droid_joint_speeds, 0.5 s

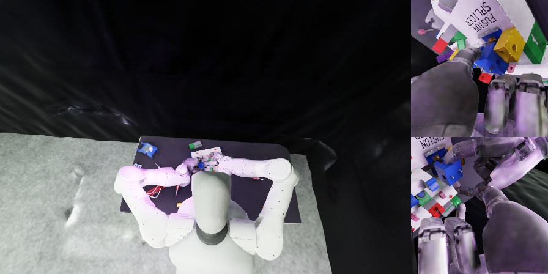R joints 115 -21 -44 100 -9 -32 -18, 459 43 164, -2 73 -68, -84 36 42, 29, tips -40 -75 199, -36 -111 197, -18 -75 99, 1 -78 91, 19 -87 80. L joints 93 -47 -33 107 -71 -28 -39, 452 81 91, 16 -48 -86, 95 32 0, 38, tips -45 73 198, -45 122 199, -17 75 101, 3 76 93, 21 82 84. Camera -86 36 1324, 53 2 -85, 8 -100 2

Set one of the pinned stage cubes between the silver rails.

[0.00, 0.00, 0.00, 0.00, 0.00, 0.00, 0.00, 0.66, 0.000, 0.000, 0.000, 0.000, 0.000, 0.000, 0.000, 0.000, 0.000, 0.000, 0.000, 0.000, 0.000, 0.000, 0.000, 0.07, 0.03, -0.11, 0.04, 0.04, -0.08, -0.01, 0.65, 0.000, 0.000, 0.000, 0.000, 0.000, 0.000, 0.000, 0.000, 0.000, 0.000, 0.000, 0.000, 0.000, 0.000, 0.000]
